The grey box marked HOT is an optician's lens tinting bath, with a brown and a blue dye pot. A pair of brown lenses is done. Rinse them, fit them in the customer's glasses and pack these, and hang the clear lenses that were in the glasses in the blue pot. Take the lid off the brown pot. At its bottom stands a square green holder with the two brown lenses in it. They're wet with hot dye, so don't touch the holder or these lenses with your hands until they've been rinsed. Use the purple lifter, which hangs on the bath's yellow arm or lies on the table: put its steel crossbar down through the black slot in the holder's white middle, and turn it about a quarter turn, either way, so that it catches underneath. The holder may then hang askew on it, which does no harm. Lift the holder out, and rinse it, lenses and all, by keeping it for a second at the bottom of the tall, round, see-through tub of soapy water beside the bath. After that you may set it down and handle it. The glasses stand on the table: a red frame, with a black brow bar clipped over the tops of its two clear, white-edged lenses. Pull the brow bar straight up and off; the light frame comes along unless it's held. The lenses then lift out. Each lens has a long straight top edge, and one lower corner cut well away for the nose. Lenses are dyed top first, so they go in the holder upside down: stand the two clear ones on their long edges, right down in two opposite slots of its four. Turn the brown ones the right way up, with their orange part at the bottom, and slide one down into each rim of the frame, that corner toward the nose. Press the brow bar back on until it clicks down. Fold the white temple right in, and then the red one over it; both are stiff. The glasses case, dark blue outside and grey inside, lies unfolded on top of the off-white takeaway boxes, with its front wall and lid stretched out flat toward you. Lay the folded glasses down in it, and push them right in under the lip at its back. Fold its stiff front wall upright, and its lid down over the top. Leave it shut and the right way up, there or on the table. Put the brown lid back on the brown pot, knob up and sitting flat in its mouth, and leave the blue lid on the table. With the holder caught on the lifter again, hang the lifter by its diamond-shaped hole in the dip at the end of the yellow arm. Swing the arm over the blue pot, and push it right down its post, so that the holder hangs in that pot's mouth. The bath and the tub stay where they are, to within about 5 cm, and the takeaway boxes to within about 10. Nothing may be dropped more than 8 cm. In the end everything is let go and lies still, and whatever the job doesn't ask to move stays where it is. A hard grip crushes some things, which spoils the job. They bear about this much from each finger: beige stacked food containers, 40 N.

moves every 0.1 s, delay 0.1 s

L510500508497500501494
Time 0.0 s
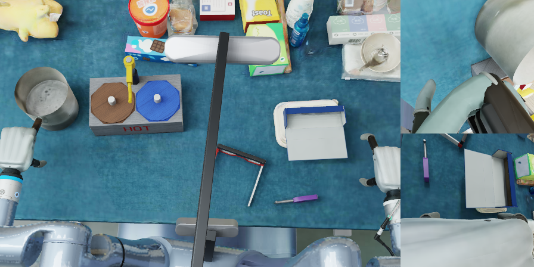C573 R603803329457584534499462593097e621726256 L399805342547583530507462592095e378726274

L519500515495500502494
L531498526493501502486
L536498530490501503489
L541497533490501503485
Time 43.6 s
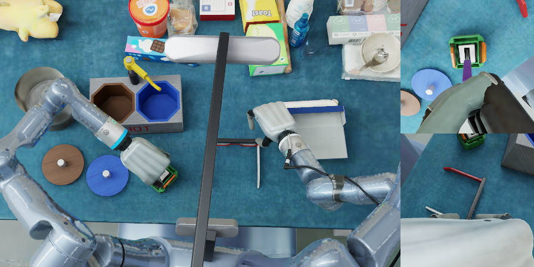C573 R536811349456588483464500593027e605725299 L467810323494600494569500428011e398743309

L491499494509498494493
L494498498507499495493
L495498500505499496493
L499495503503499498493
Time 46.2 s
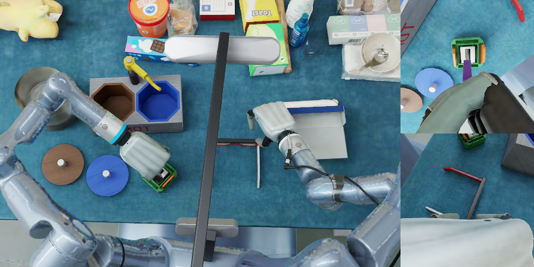C573 R536811349456588483464500593027e605725299 L469806326490599487571498429011e401741314

L501512505496500506493
L500513506496499506493
L499514506498500506493
L497514504500500505493
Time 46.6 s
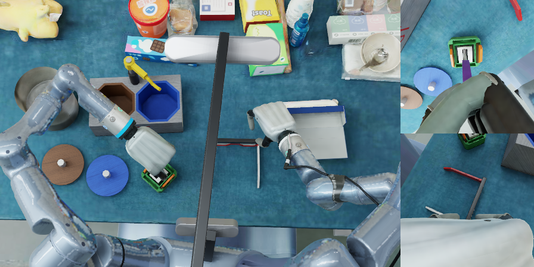C573 R536811349456588483464500593027e605725299 L471805327486597481570496429011e406741318

L496515503501499504493
L495515503501499504493
L494514503501499504493
L494514503502499504493
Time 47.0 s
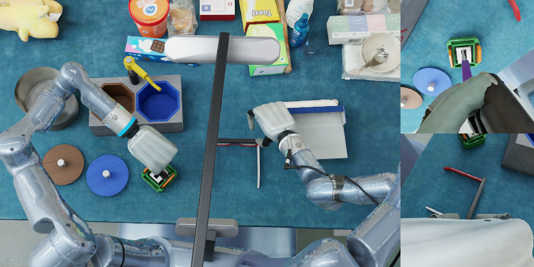C573 R536811349456588483464500593027e605725299 L471805327486597480570495429011e407741319

L493514503502499504493
L493514503502499504493
L493514504502499505493
L493514504502499505493
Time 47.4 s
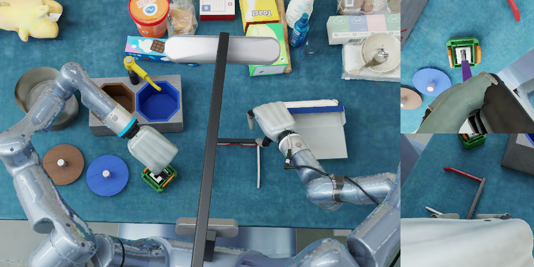C573 R536811349456588483464500593027e605725299 L471805327486597480570495429011e407741318

L493514504501499504493
L493514504502499504493
L493514503502499505493
L493514503502499505493
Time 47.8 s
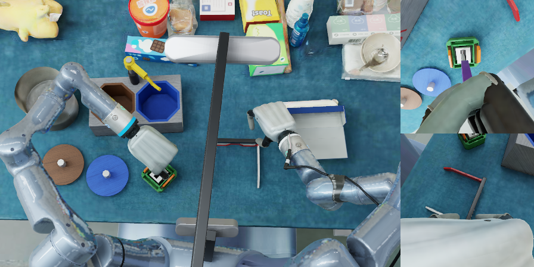C573 R536811349456588483464500593027e605725299 L472805327486597480570495429011e407741319

L492514504502499504493
L492514504502499504493
L492505504501499504493
L492496504501499505493
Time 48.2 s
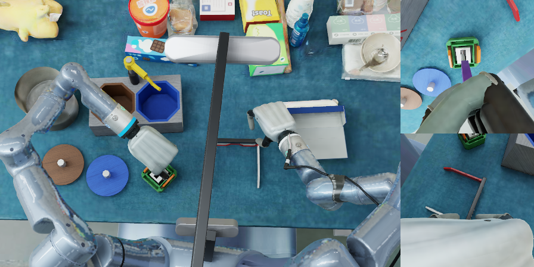C573 R536811349456588483464500593027e605725299 L471805327486597480570496429011e406740318

L494483502502497504493
L500471498501495501493
L505468505501484499493
L508471511501474499493
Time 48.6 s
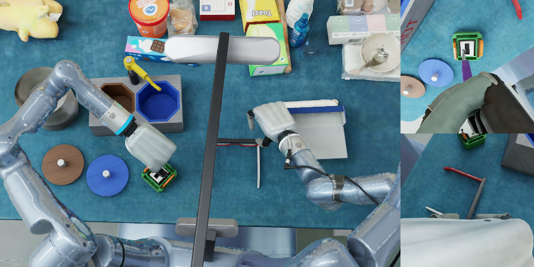C573 R536811349456588483464500593027e605725299 L471796327484597479578499437011e399734314

L508477519501469500493
L508483523501468500493
L509485524501468500493
L508486523501468500493
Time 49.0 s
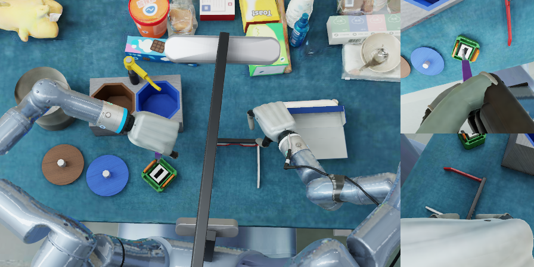C573 R536811349456588483464500593027e605725299 L475787334495596474597499477011e388727303

L508486525502468500493
L507486525502467500493
L507488525502468500493
L506489527502468501493
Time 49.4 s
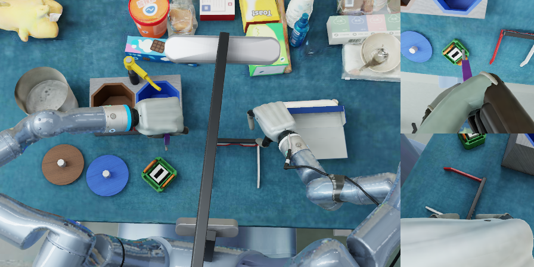C573 R536811349456588483464500593027e605725299 L480782342508596473597499523011e388713300

L507490533502468501493
L508491540503468501493
L508493544503467501493
L509497542501467501493
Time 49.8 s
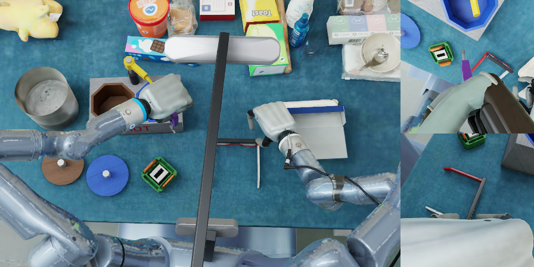C573 R536811349456588483464500593027e605725299 L484779356518597481577498564011e405693312

L508500527500468501493
L505501514500469501493
L500502506500469501493
L498500505500469501493
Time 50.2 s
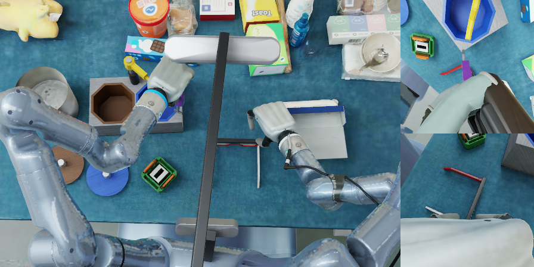C573 R536811349456588483464500593027e605725299 L485779365525596492535498594011e432693325

L496500503500469501493
L495501501500469500493
L493501500499469501493
L493501500499469501493
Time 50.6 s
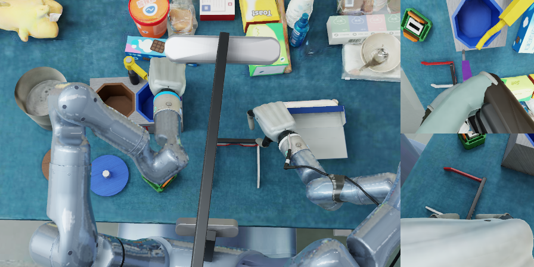C573 R536811349456588483464500593027e605725299 L483778367526596503495498600011e450698327

L494501500499469500493
L493502499499469500493
L493501499499469501493
L493501499499469501493
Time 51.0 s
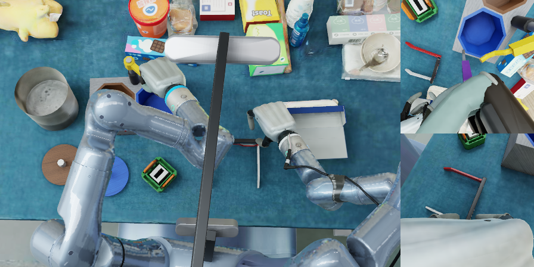C573 R536811349456588483464500593027e605725299 L480778368523596514451499587011e463703326

L496501499500477500493e528508490
L497502499500485500493e521503491
L500501500500494500493
hold
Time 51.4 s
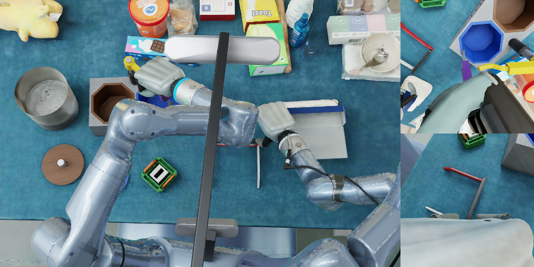C573 R536811349456588483464500593027e605725299 L478779368519596519431499572011e472707323

hold
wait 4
L497502505501497505493
L493504509502494509493
L490503510502496506493
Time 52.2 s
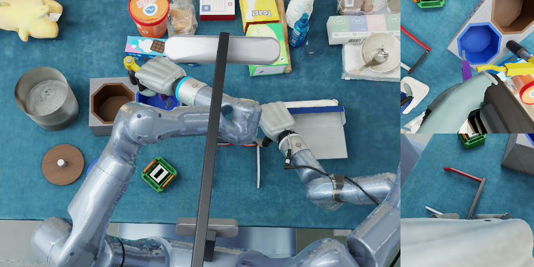C573 R536811349456588483464500593027e605725299 L477780370512597521429494570011e474709322

L490501509
L491500508
L493501506
L494501506e498495500
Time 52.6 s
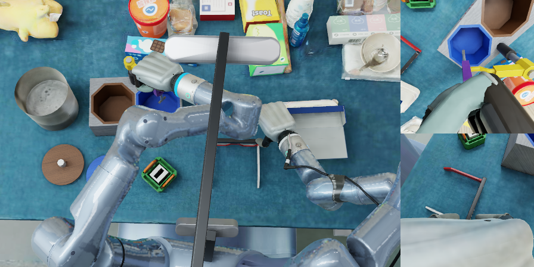C573 R536811349456588483464500593027e605725299 L474780373510597521428493569011e476711322

L494501506e499495500
L497500504
L497502503
L495504503
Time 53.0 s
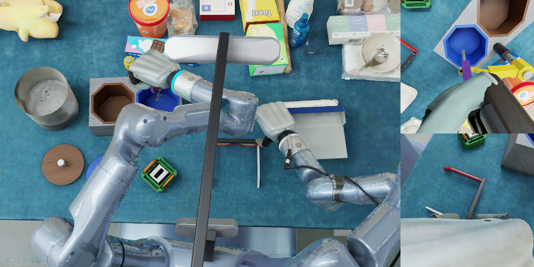C573 R536811349456588483464500593027e605725299 L473781374510597521428492569011e475711322

L495504504
L497502503
L499501502
hold
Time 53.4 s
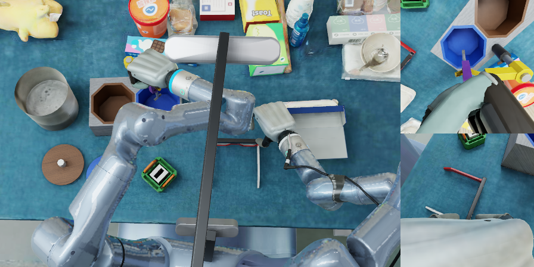C573 R536811349456588483464500593027e605725299 L472782375511597521428493569011e474711322

L499500501500500500521
L499499501500500500521
L499499501500500500513
L499500501500500500505
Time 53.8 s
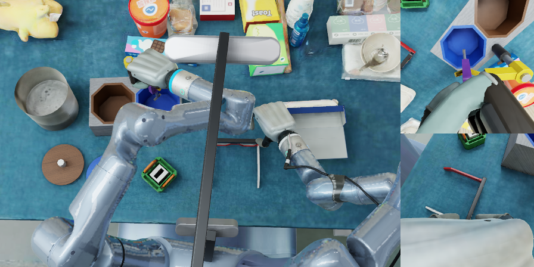C573 R536811349456588483464500593027e605725299 L472782375510597521428493569022e474711322

hold
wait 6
L500488499
L501477499
L508479498499510500500
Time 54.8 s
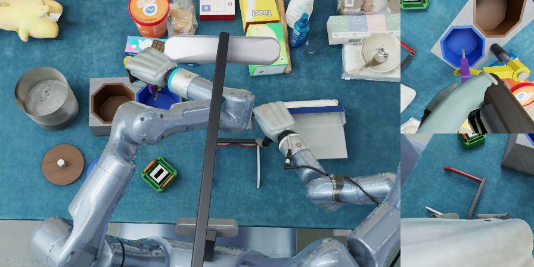C573 R536811349456588483464500593027e605725299 L471778375510597521428492569022e472708323

L514489495498520500500
L518496494497526500500
L518497495497528500500
L519499495497529500500
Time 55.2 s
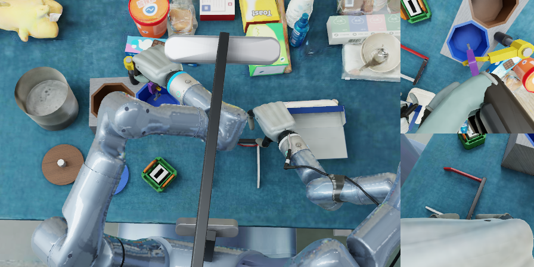C573 R536811349456588483464500593027e605725299 L477775373514598512457495590022e466698323

L518499495497529500500
L518502494497529500500
L516503494497529500500
L516509490499529502500
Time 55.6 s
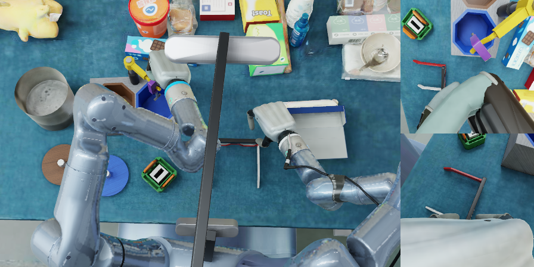C573 R536811349456588483464500593027e605725299 L484776370516599501498500600022e457693324

L517515487502529503500
L517523484503530504500e492516509
L515527483503529505500e493522511
L513528482503529505500
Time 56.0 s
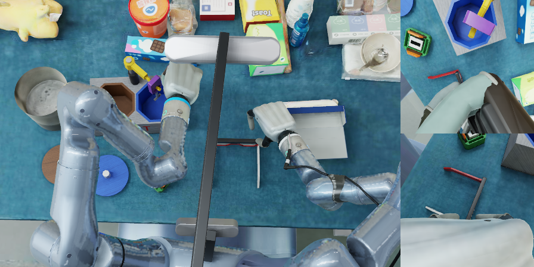C573 R536811349456588483464500593027e605725299 L490784363510600499539497592022e452696326

L513528482504529504500
L514529482504529504500
L514529481503529504500
L514529480503530505500
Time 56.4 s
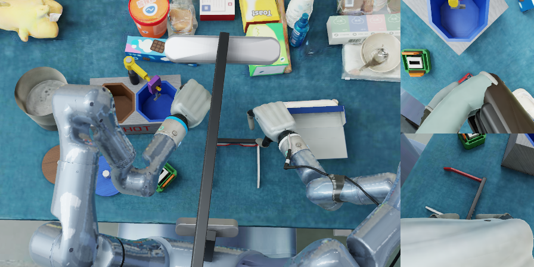C573 R536811349456588483464500593027e605725299 L495796356503600502574496568022e449705330

L513529481504530505500
L513529481503530505500
L513530482503529505500
L513533485510525505500
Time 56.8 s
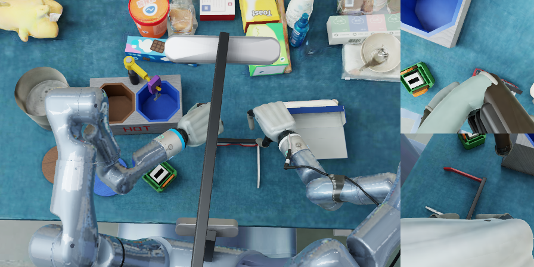C573 R536811349456588483464500593027e605725299 L500807349498600507595500531022e447715331

L512536486517521505500
L512538486521518503500
L512539489523517502500e506566489
L509530490516512501500
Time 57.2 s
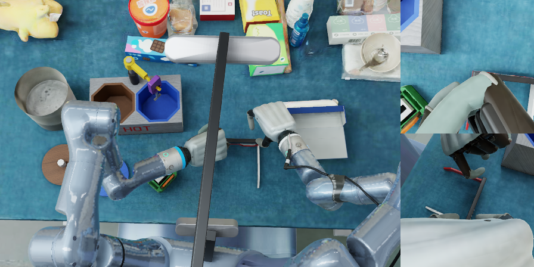C573 R536811349456588483464500593027e605725299 L505822346498592539600501504022e450732330

L507521491510508501500
L504508498506503500500
L502503497
hold
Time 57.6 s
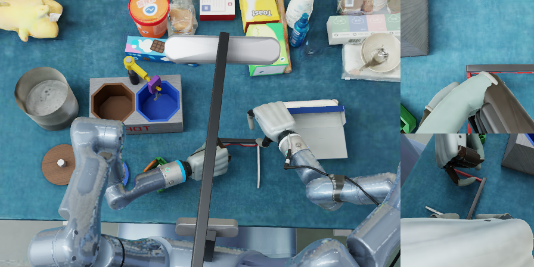C573 R536811349456588483464500593027e605725299 L506828344500588547600501497023e450743327

hold
hold
R491508500500507499500
R482516501500513499500
R468526498499520502500
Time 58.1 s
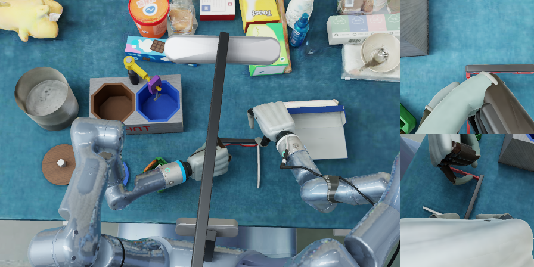C573 R533814350456589487472500596028e599733301 L506828344500588547600501497023e450744327

R465531500500525501500
R474527496499516501500 L500505501
R485519496499506501500 L501509501
R498515501 L500513499
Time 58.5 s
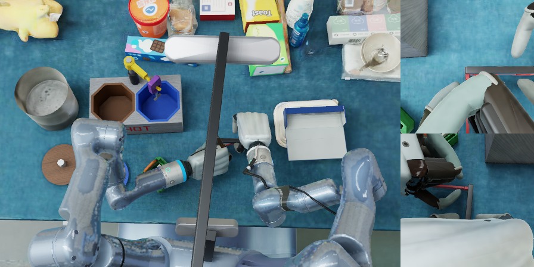C573 R524824350453588498495500600028e584751305 L507829345501588548600500498023e450745327

R498514500 L500514499499500499500
R499515500 L500514499e491512495
R499515500 L500514498e491511495
R499509499 L500508498
